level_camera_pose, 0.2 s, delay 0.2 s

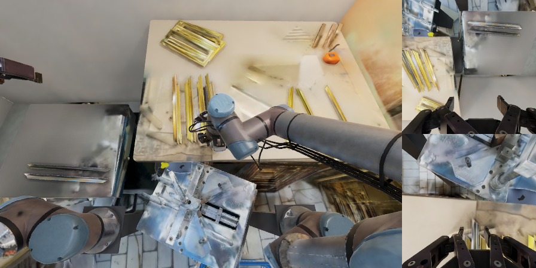R 66 723 270, 0 100 0, -100 0 -9, 45. L -440 341 294, 0 89 45, -100 0 -1, 88. Camera 764, 1 92 40, 100 -1 0
R517681318500600500400500491045 L390585324500589545400500499088

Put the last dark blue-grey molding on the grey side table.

R516687318500600500400500491041
